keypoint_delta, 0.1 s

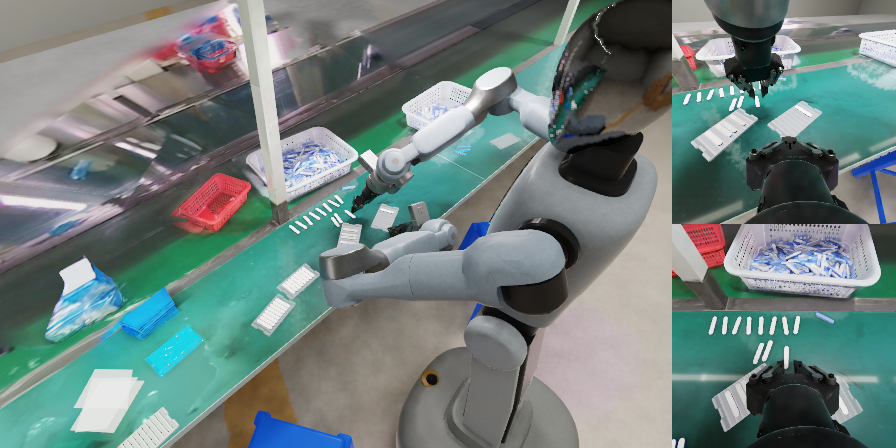R 58 983 1026, -33 89 32, 71 1 70, 17. L 169 1004 957, -32 64 70, 91 1 41, 0. Camera 1016, 0 72 70, 100 0 0

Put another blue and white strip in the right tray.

R494502500498500499505500504 L500500500500500500500500500
